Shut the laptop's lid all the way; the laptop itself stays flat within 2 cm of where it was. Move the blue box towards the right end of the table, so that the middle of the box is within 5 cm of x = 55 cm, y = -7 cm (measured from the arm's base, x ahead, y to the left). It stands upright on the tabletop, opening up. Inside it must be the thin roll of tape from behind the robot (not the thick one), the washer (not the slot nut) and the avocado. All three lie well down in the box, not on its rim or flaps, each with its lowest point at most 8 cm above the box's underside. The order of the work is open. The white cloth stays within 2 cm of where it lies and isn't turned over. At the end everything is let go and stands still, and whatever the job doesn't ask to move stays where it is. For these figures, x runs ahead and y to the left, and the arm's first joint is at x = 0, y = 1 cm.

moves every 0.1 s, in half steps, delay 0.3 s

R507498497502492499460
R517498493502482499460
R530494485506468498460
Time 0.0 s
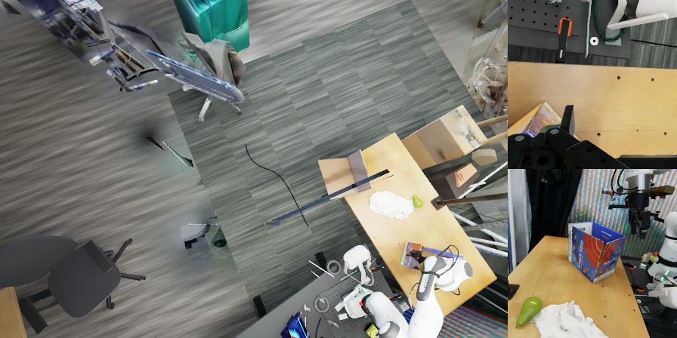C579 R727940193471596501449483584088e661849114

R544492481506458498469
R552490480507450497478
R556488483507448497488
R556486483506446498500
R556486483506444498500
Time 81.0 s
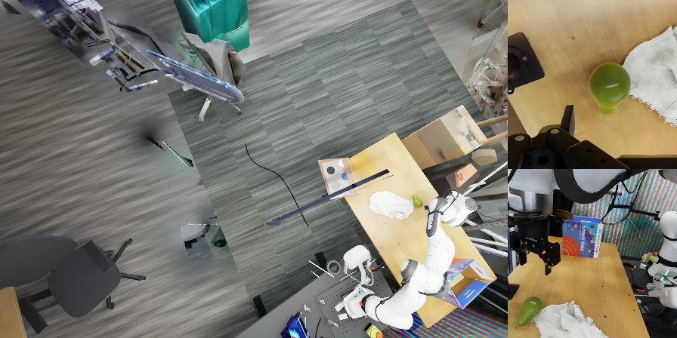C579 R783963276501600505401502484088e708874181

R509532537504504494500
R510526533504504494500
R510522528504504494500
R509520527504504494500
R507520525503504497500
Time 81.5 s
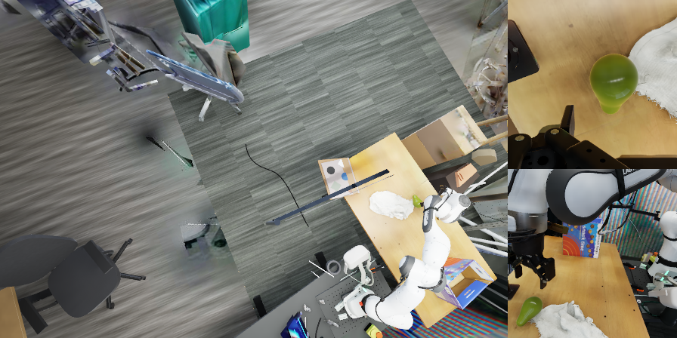C579 R783971281502600505401502485088e710880185

R507520525503504497500
R507522525503504497500
R508516523502504495500
R509512520504504494500
R510506518504504494500
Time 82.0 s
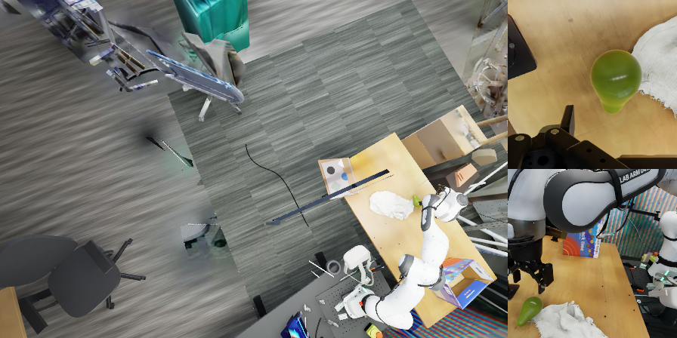C579 R783974283502600505401502485088e710882187

R509504516505504496500
R506504515503504497500
R506504515503504497500
R506504513
R506504508
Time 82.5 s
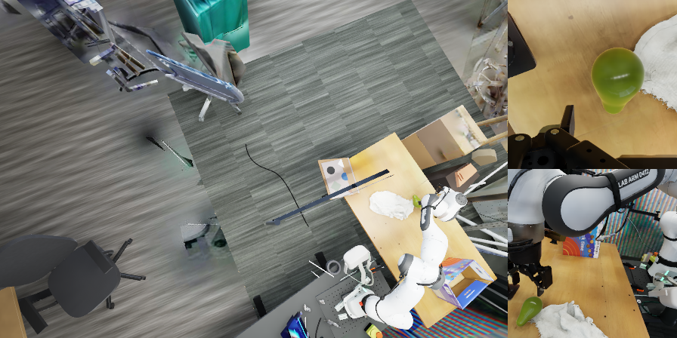C579 R783976284502600505401503485088e710883187

R506502504
R504500500
hold
hold
hold
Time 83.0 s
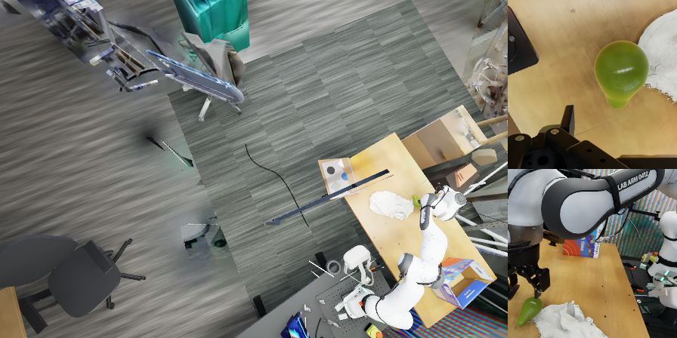C579 R783976286503600506401504487088e711884188

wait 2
R499512494497502499500
R496524491498506501500
R494548487498508501500
R493566483496510502500
R494576485498508501500
R493574490
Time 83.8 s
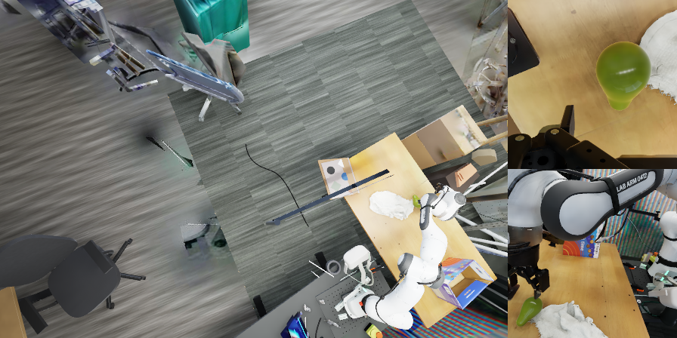C579 R784978286503600506401504488088e711885188

R495564493
R493550494
R494538496502504504500
R492526497
R493520499
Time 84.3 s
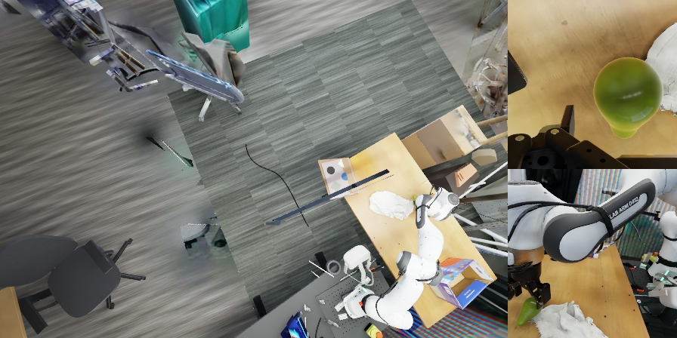C579 R784990284504600504400504492088e712889190

R494518501
R494518502
R496520502
R496522502
R496516502
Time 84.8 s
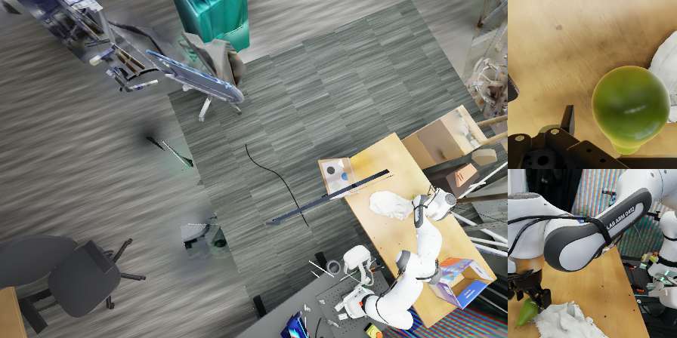C579 R784995284504600503400504492088e712891191

R494510502503500503460
R495504504503500503460
R495502504503500503460
R497500503503500503460
R497500503503500503460
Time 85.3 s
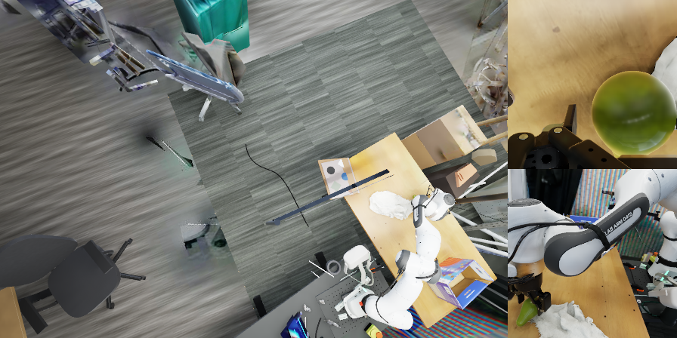C579 R784998283504600503400504493080e712893192

R496502502503500503460
R497502499503500501460
R499502498500498500460
R498502496
R498502494
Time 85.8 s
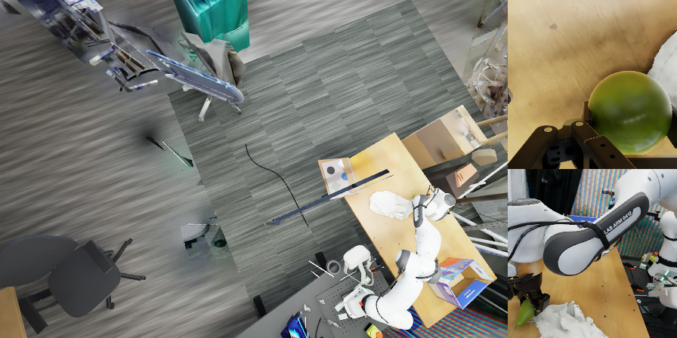C579 R783998284503600504400503494061e713893192

R498502494
R498502494
R498502496
R498502494
R498502496
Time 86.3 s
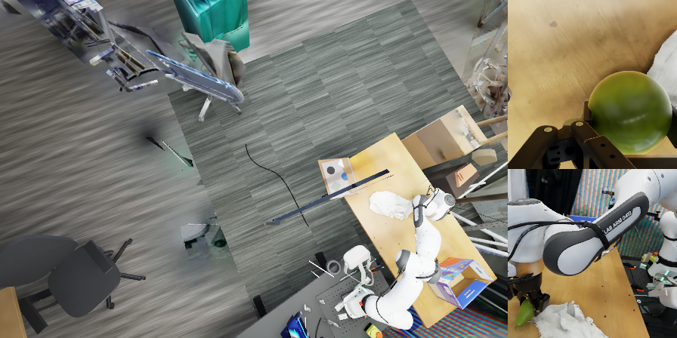C579 R783998284503600505400503493061e713893192

R498502496
R498502496
R498502496
R498502496
R498502496
R498476496
R498448494
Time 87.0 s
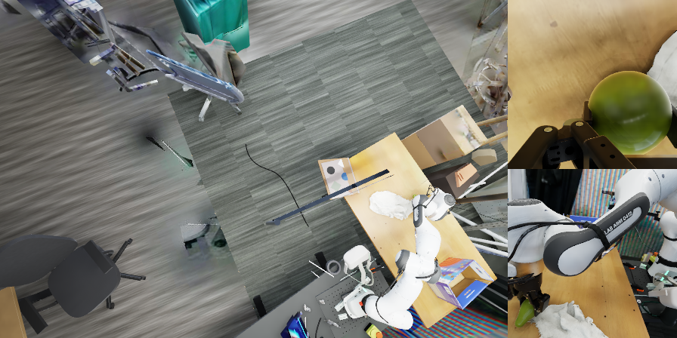C579 R783998284503600504400503493061e712892192

R498400494
R495354493
R498326475501498502490
R499360477
R502364458498494501490
R507382425496488500490
R515384398496484500490
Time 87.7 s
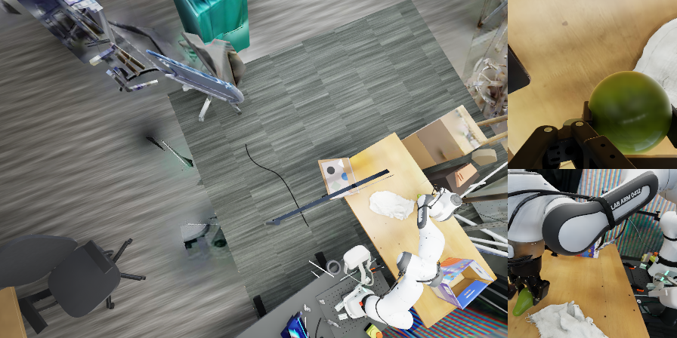C579 R784986284503600505400503493061e711887189

R518384375496482500490
R516384360496480500490
R514384355496478502490
R512386356496478502490
R510386356496478502490
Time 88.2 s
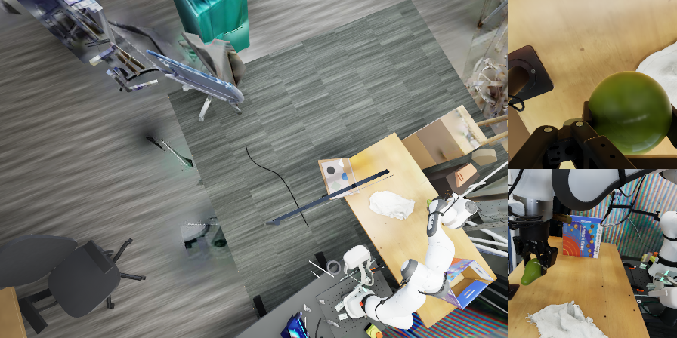C579 R788963270503600505401503486061e708872179

R511388358498478501490
R509404374498480501490
R508418388497482499490
R510430400497484499490
R507446425497486497490
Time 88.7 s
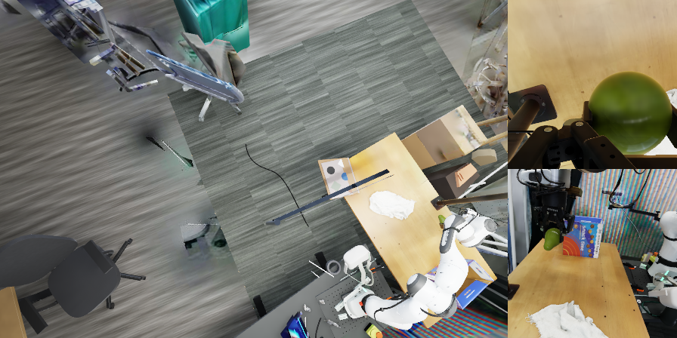C579 R793946245501600503404502473061e705859163

R512452425497488497490
R516452421497488497490
R521450411497488497490
R517452423497490497490
R517454419498490496490
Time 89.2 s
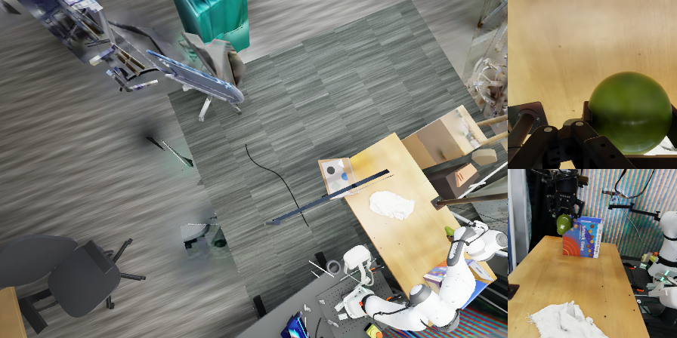C579 R795938228500600503406501465061e703853151

R518458416497488497490
R521460406497488497490
R519464422497490497490
R520466420498490496490
R520468415497490497490
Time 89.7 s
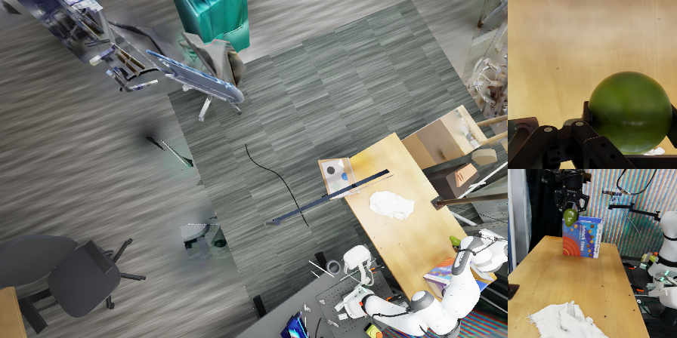C579 R799934214499600502409500459061e701850144

R523470405497488497490
R521470421497490497490
R522472419498490496490
R523472416497490497490
R525472407496490495490
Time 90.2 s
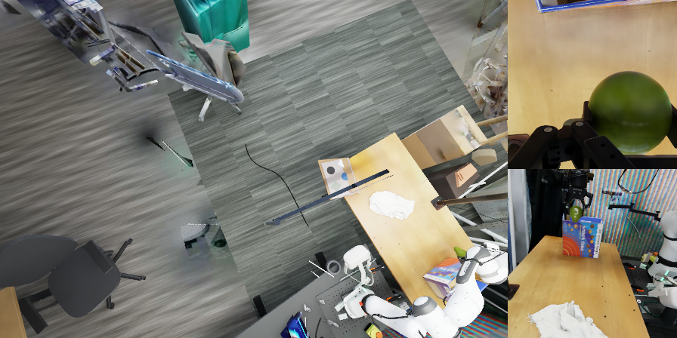C579 R803933199499600502411500454061e700848138

R523472421496492495490
R522472419498492494490
R523470416498490496490
R528472408498488494490
R525472422496490495490
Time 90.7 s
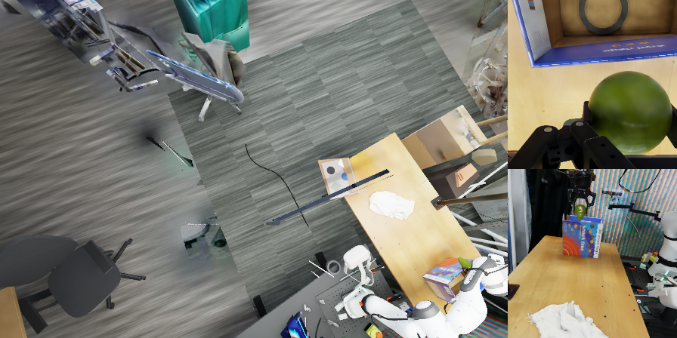C579 R807933184498600501414499449061e700848133

R526472424496492495490
R524472429496492495490
R525472431496492495490
R522472434496492495490
R519472444496494495490
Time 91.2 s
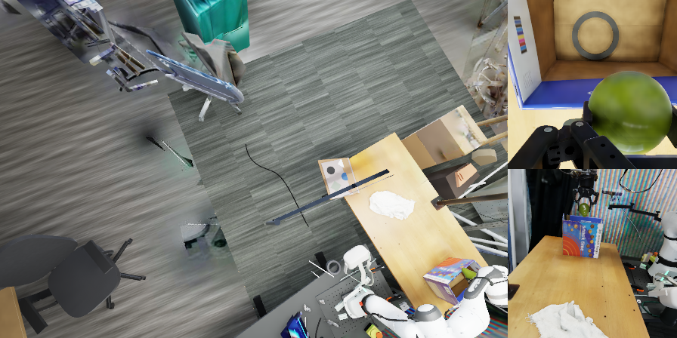C579 R810933170498600501417499445061e699847129

R516472456496494495490
R513472464497496497490
R513472468497496497490
R513472468497496497490
R513472468
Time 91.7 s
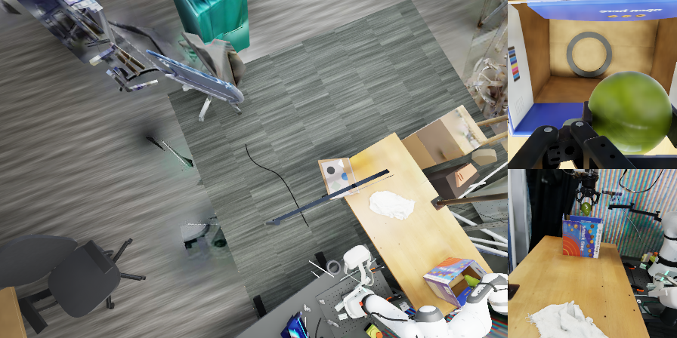C579 R813933161498600501419499442061e699847128

R513470470
R513470470
R511470476
R509472481
R509470485
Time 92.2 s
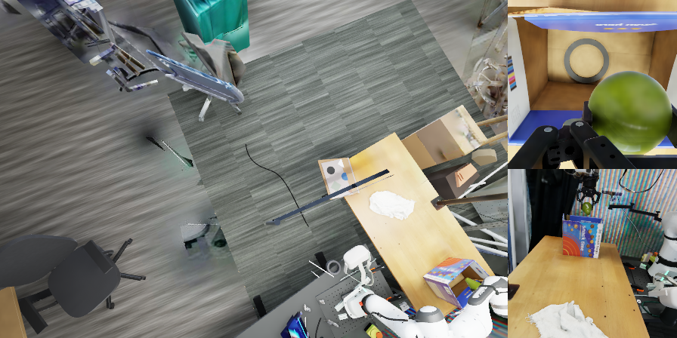C579 R814933157498600501420499440061e699847127

R508470488
R508472488
R508472488
R507472491
R507476495
R504486498
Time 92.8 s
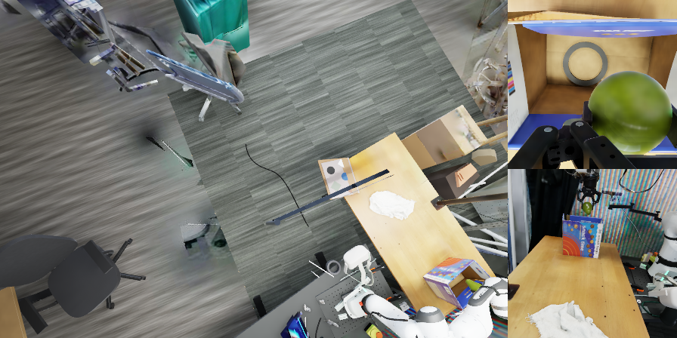C579 R814933155498600501420499440061e699847127

R503494501
hold
R501504502
R502504499
R502504499
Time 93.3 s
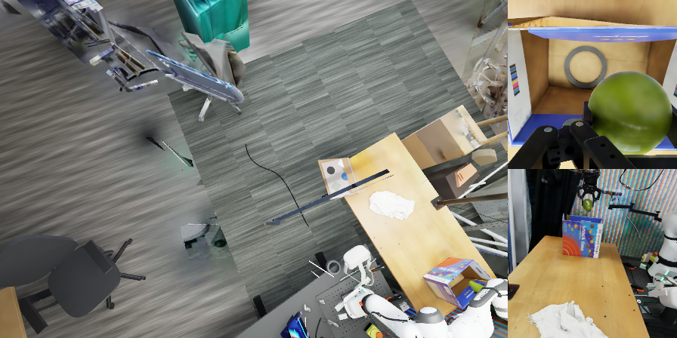C579 R815929154499600500420499440061e699847126

R502504499
R502504499
R502504499
R503504501
hold
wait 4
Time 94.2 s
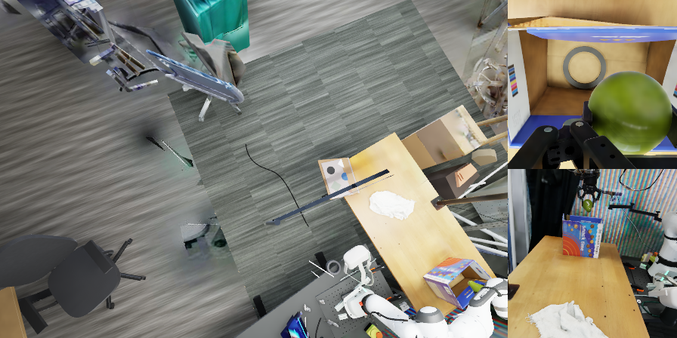C579 R815929154499600499420499440061e699847127

R508518509499500498490
R513538516498500496490
R521564528496500495490
R524586535496498495490
R521592539496498495490
R518598536
R513598531500500496490
R511590526
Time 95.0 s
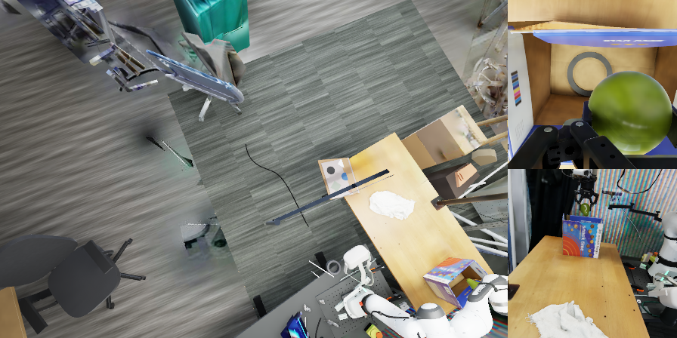C579 R818937157501600496420498439061e702848131

R504592520
R499594518
R496590515
R490592517
R489594520
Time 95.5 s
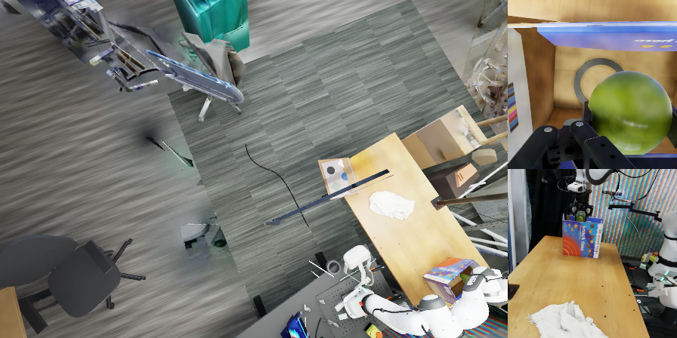C579 R821953160502600493420498440061e707850138

R487588521
R487584516
R490576513
R493564509
R496554506
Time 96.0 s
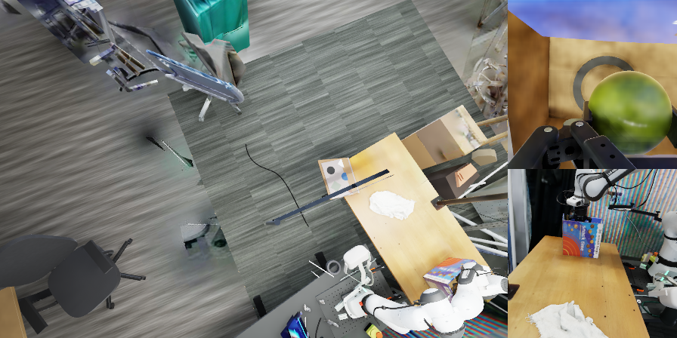C579 R820971163502600493419498441061e712854145

R497542503
R497532503
R497524503
R497522503
R497520503
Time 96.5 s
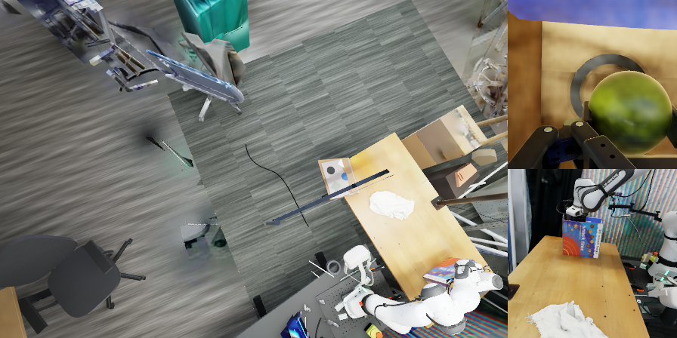C579 R819982164502600493420497441061e716857150

R496522502
R496522502
R496518502
R496512502
R497506503
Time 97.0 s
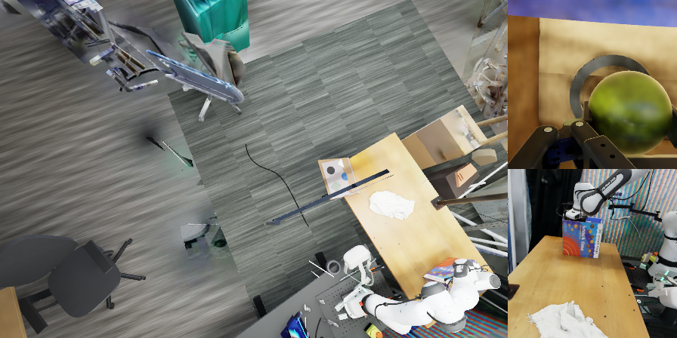C579 R819986164502600493420498441061e717858152

R497504503504496498517
R497502503504496498517
R496502502504498498517e501494487
R496500500504498498511e501494487
R496498500
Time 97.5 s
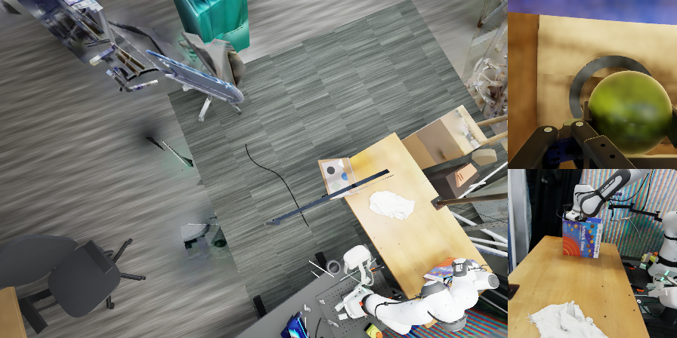C579 R819988165502600493420498440064e718859152

R495494498
R494492502
R496494502
R496496502
hold
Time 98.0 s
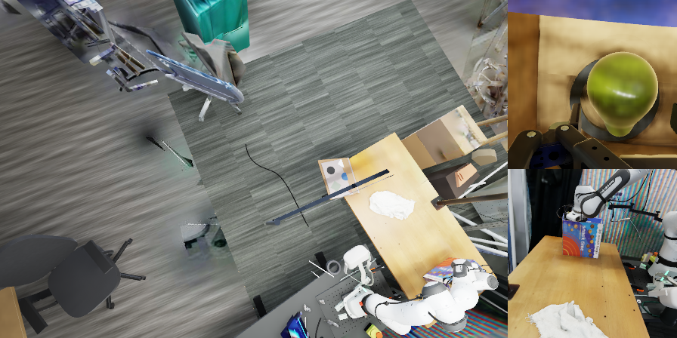C579 R819989164503600495421499439078e718859152

hold
hold
hold
hold
hold
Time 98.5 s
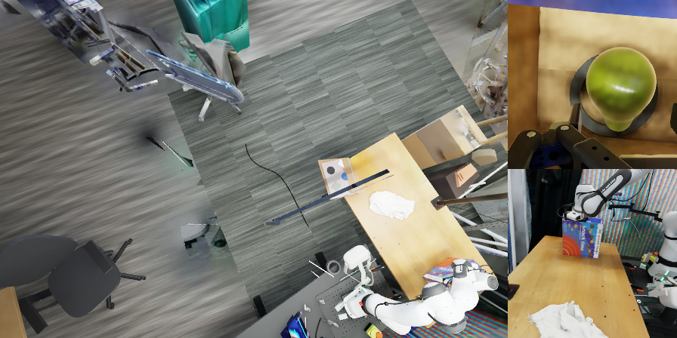C579 R818988165503600496421500439078e718858151

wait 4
R502474499
R502450499
R500404500
R498366501
R495340504
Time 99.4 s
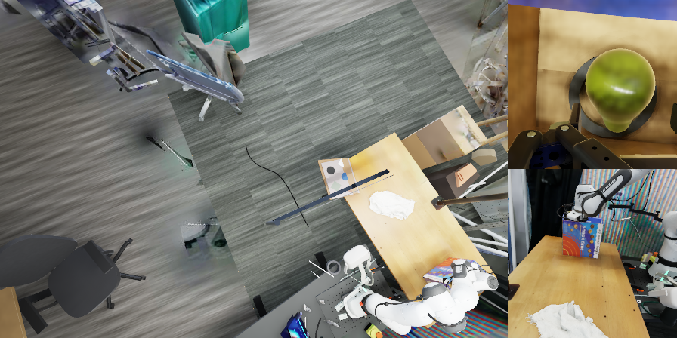C579 R819987165504600495421500438078e717858150

R490332507
R488334507
R486340508
R488344507500504504460
R491348508499504503460
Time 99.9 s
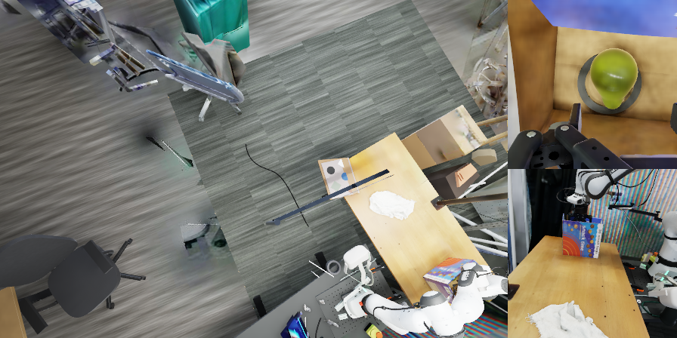C579 R820967164505600495422500438078e710852142

R494376507497504503460
R496404506497504503460
R496446506497504503460
R497478508497504503460
R497496508497504503463
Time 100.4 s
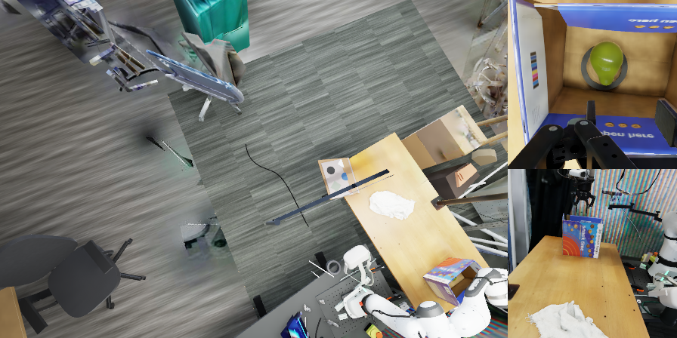C579 R819935164505600496421501438051e702848132

R497500508497502503473
R497500508497502503483
R497500508497502503492
R501500506
R504500505
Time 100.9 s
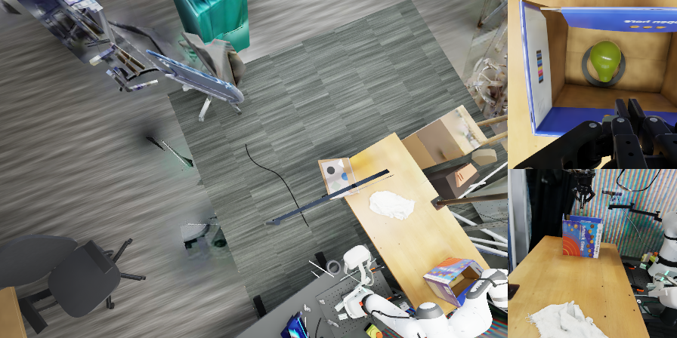C579 R818931164505600496421501439004e701848131

R505500502
R506500499
hold
hold
hold
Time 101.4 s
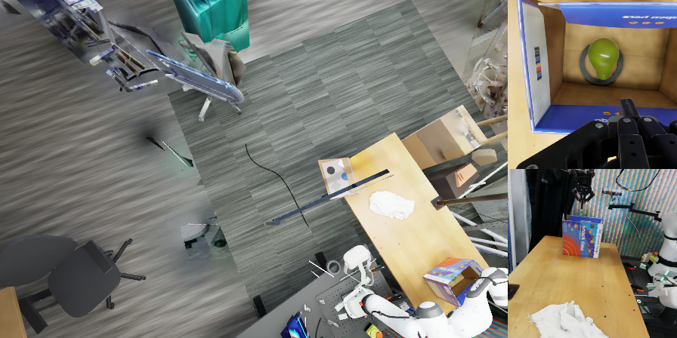C579 R818930165503600495421500439000e701848132

hold
R493498503e497498497
R480494509501496502500e488496488
R460486517501490502500e475492472
R435480526498482501500e461488449
R409476530500476500500e449486422
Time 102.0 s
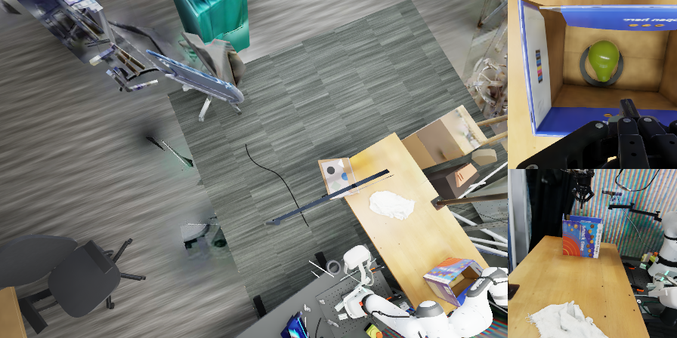C579 R818931165503600494420499439000e702848132

R382482533502470504500e442488390
R358496535505464507500e446494360
R343516535508456508500e462506336
R332540539509450511500e486524315
R321566544511444515500e519544305
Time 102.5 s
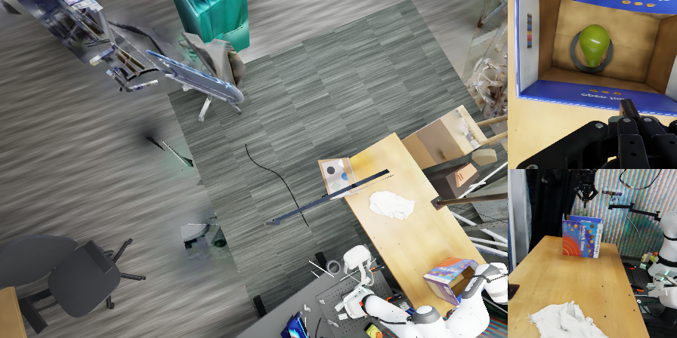C579 R810927170503600490427496432000e698847128

R313590552510436519500e557566302
R304608560512430523500e594588312
R294622568513426525500e626610331
R285630572515422524500e651630355
R276632572515420526500e669648386
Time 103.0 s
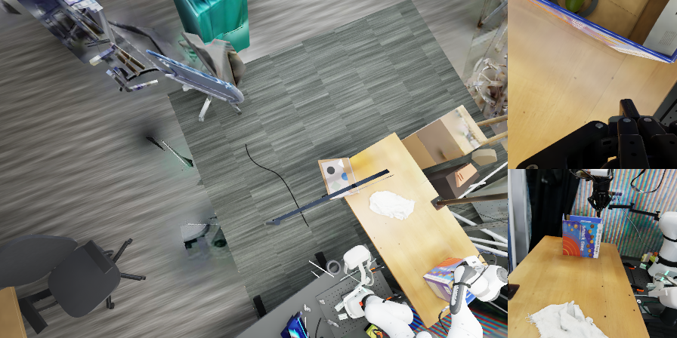C579 R784932177499599488450489414000e697849105

R272628567515420526500e678662417
R271616559515422526500e677668450
R278600550517426525500e664668477
R293582539517432525500e644662497
R316564529518442523500e621648507
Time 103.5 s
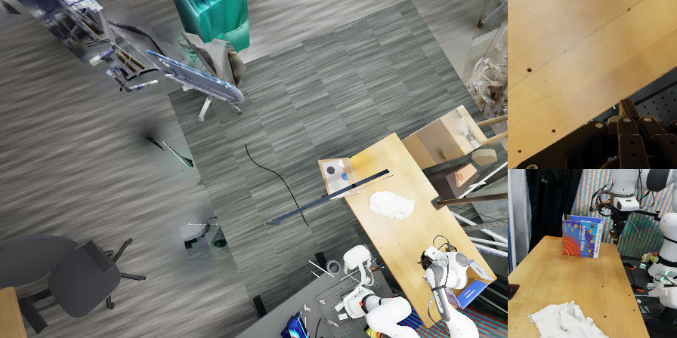C579 R747958189492598483501483401000e722867087

R349546519517454519500e593626510
R388526513515468515500e564600503
R427510507514480512500e539572494
R453502507510490509500
R467498505509494507500
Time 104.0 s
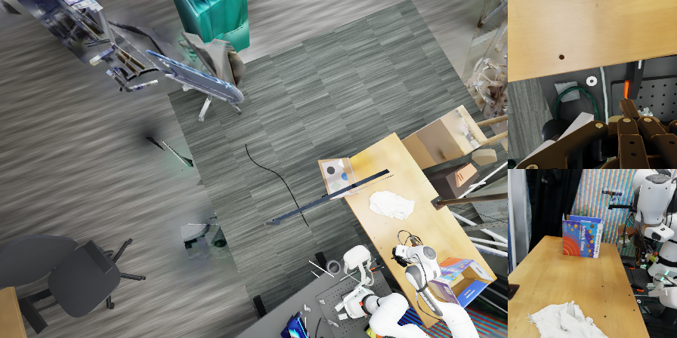C579 R716973194489598482538487409000e744886089

R472498506509494505500
R474500505509494505500
R474500505509496505500
R476498504507496506500
R481498506506498504500
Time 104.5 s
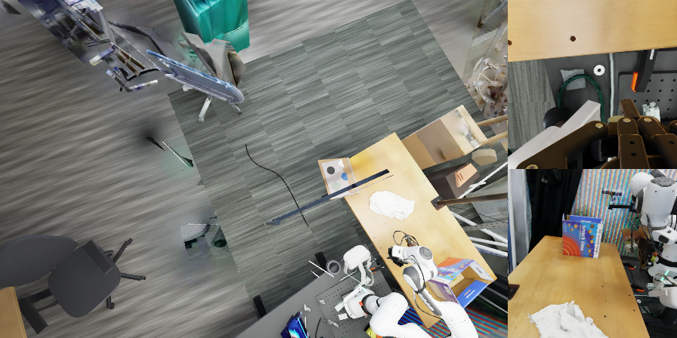C579 R712974195487598483543490410000e747892090

R489498505
R495500504
hold
hold
hold
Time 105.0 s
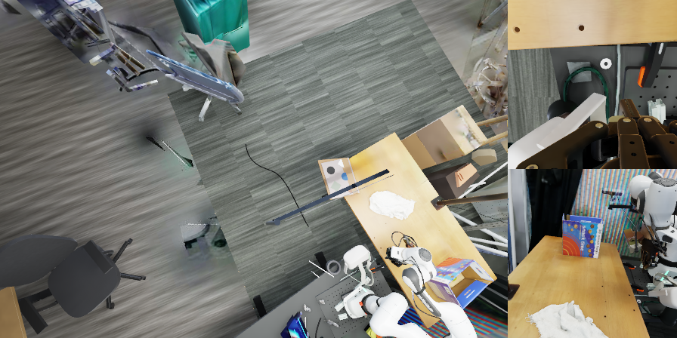C579 R708974195485598486545494411000e749895089

hold
R504500498
R504500498
R504500498
R504500498
R504500498
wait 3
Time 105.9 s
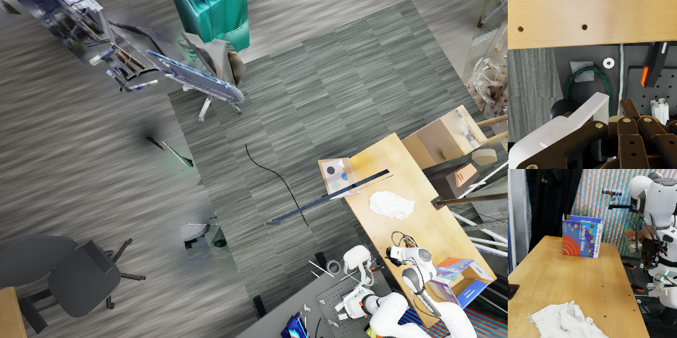C579 R708974195485598487544495411000e749896089

hold
hold
hold
hold
hold
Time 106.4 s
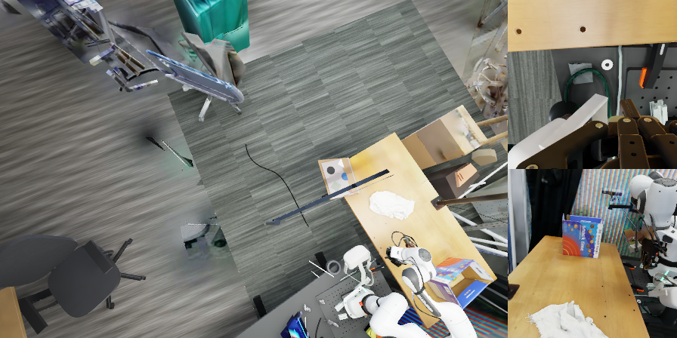C579 R709974195486598486544494411000e749895089

R494526496499496503500
R491552493499494503500
R489580489500492504500
R486596488500490504500
R485602489501488506500
R486578493500488504500
R484578494500488504500
R483582496502486504500
R482594494502486504500e527530532
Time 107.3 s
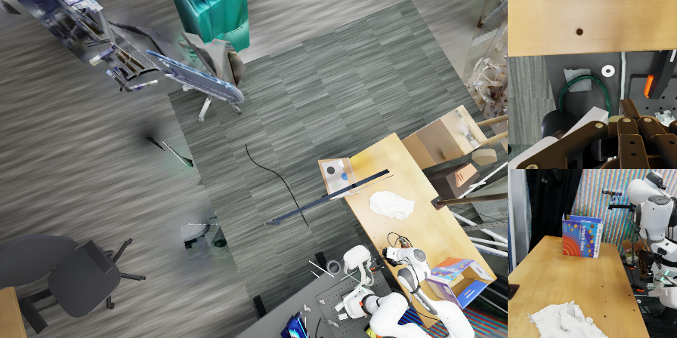C579 R707988193484598485546494411000e749896089

R482578494500486504500e525530528
R480572493501486506500
R479568496502486506500
R479566496502486506500
R475562493502484506500
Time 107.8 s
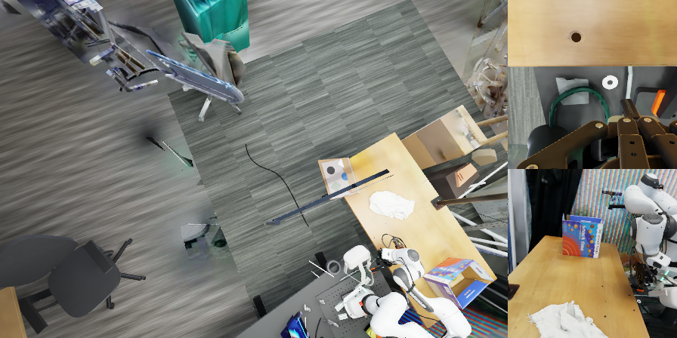C579 R706999191483597485550495413000e752899092

R473554494502484506500
R474546496502486506500
R477540497502488506500
R480528500502490506500
R481526502502490506500
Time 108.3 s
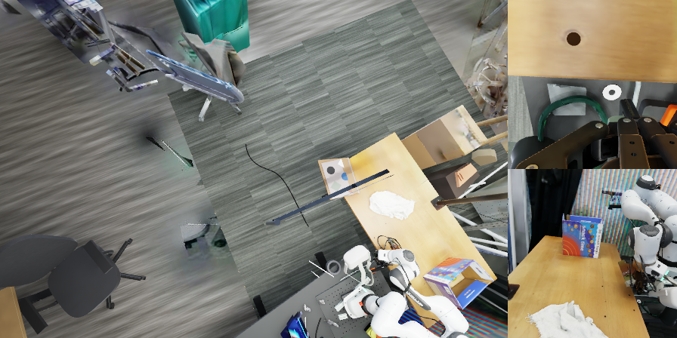C579 R704999188482597484555497416000e754902094

R482524503502490506500
R479526502502490506500
R479528502502490506500
R477528503502490506500
R480524504502490506500
